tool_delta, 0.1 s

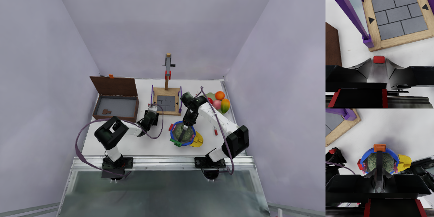R 176 819 356, 4 99 13, 89 2 -45, 18. L -61 949 461, 21 54 81, 97 1 -26, 51. Camera 973, 1 87 50, 100 -2 0

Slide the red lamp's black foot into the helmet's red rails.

R500500500500500500482 L503503500499500500501
